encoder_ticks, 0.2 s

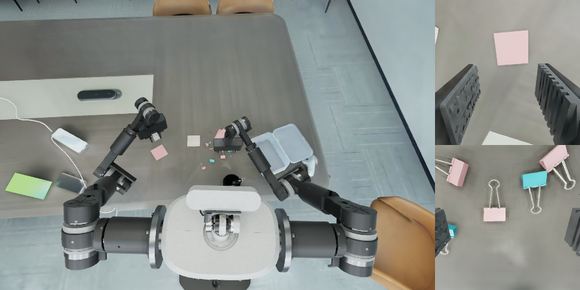R joints -58 102 58 -75 4 100 29, 512 -40 74, 14 2 -99, 9 -100 0, 80. L joints -123 -81 128 -105 -32 124 100, 518 324 192, 0 0 -100, -52 86 0, 40. Camera -109 20 1345, 46 -1 -89, 2 -100 2
1389,3210,2712,1200,2090,3191,2381,80,652,1124,3502,855,1689,3453,3187,40

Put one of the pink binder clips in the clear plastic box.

1387,3231,2688,1229,2081,3172,2403,80,652,1124,3502,855,1689,3453,3187,40
